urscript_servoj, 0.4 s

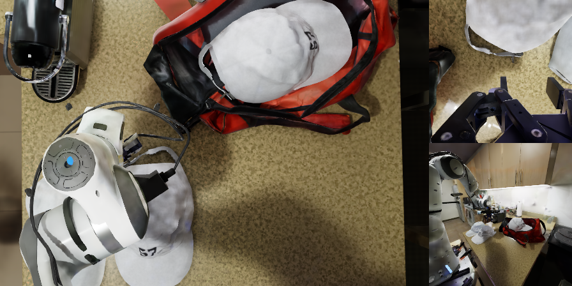R joints 5 13 17 -128 -5 142 -7, 509 204 141, 1 1 -100, -53 85 1, 52. Camera 510 9 1155, 3 0 -100, -2 -100 0
servoj([0.0834, 0.2347, 0.2914, -2.2377, -0.0905, 2.4725, -0.1162])
rq_move(104)

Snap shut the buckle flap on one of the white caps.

servoj([0.1118, 0.4556, 0.2579, -2.1773, -0.2161, 2.6124, -0.2084])
rq_move(106)
